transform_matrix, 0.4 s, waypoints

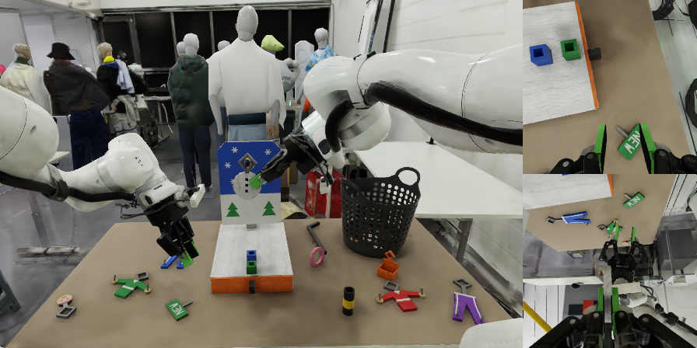R 405 8 336, 15 74 -65, -98 20 -1, 9. L 383 181 142, -16 -46 -87, -99 12 11, 37. Camera -309 -14 611, 94 1 -34, 1 -100 -2
right matrix: -0.124 -0.981 0.151 0.405 -0.643 0.196 0.741 0.008 -0.756 -0.005 -0.655 0.336; gripper: 0.009
left matrix: -0.050 -0.986 -0.157 0.383 -0.878 0.119 -0.464 0.181 0.477 0.115 -0.872 0.142; gripper: 0.037

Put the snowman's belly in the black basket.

right matrix: -0.099 -0.986 0.135 0.355 -0.724 0.164 0.670 -0.041 -0.683 -0.031 -0.730 0.348; gripper: 0.000
left matrix: 0.362 -0.927 0.094 0.379 -0.871 -0.373 -0.320 0.138 0.332 0.034 -0.943 0.134; gripper: 0.036
